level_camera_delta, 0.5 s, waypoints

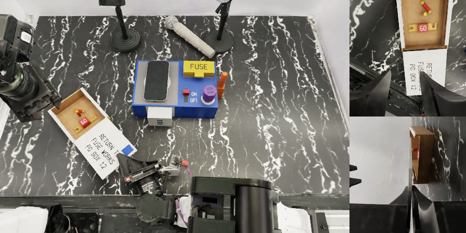R -141 653 180, -40 8 91, 5 100 -6, 3. L -305 507 256, -25 92 31, 78 0 62, 41. Camera 717, 0 91 42, 100 0 0

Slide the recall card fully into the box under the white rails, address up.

R499520503500501498497 L500500500500500500499
